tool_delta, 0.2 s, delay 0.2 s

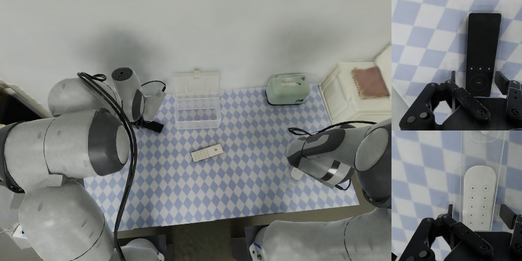R 453 934 261, 0 100 0, -82 0 57, 78. L -240 933 475, 1 100 0, -36 0 -93, 67. Camera 950, 0 91 41, 100 0 0

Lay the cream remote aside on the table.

R500500500500500500499 L501502500500500500499
